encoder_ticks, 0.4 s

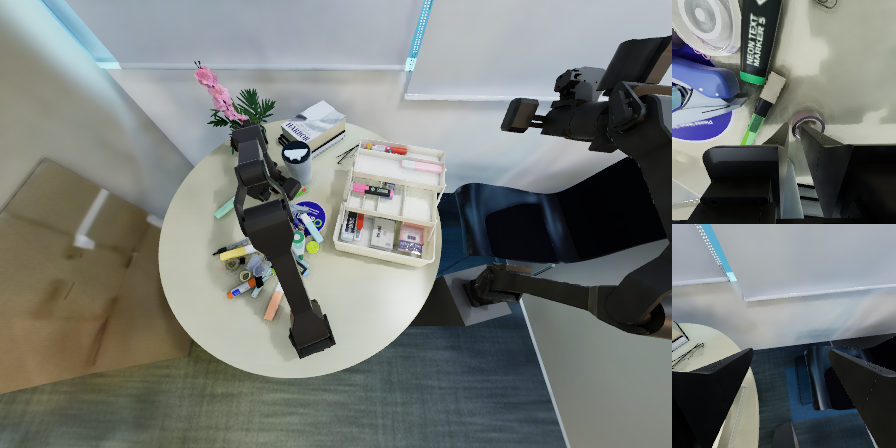R joints -22 70 74 -44 -1 1, 328 -360 285, 71 -27 -64, -38 -93 -2, 86. L joints 6 132 106 -60 5 -129, 462 268 21, 9 -8 -99, 70 72 0, 12. Camera 12 182 652, 41 -10 -91, -23 -97 1
1799,2845,2893,1542,2041,2061,86,2120,3553,3257,1370,2107,577,12

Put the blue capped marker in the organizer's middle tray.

1799,2845,2893,1542,2041,2061,86,2119,3546,3285,1334,2106,579,14
